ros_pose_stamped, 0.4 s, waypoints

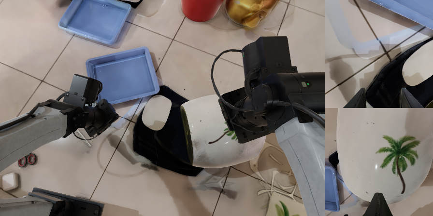R 313 -147 301, 14 4 -99, -84 -52 -14, 0. L 287 182 115, 25 -21 -95, 73 -61 32, 35. Camera 158 -16 773, 29 7 -95, 22 -98 0
right_pose: {position: {x: 0.3131, y: -0.1474, z: 0.3007}, orientation: {x: -0.871, y: 0.485, z: -0.051, w: 0.052}}
right_gripper: {position: 0.0000}
left_pose: {position: {x: 0.2871, y: 0.1819, z: 0.1152}, orientation: {x: 0.893, y: 0.418, z: 0.068, w: 0.149}}
left_gripper: {position: 0.0352}

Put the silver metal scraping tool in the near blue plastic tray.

right_pose: {position: {x: 0.3191, y: -0.1519, z: 0.3241}, orientation: {x: -0.869, y: 0.483, z: -0.085, w: 0.071}}
left_pose: {position: {x: 0.2473, y: 0.2600, z: 0.0689}, orientation: {x: 0.889, y: 0.457, z: 0.005, w: 0.026}}
left_gripper: {position: 0.0355}
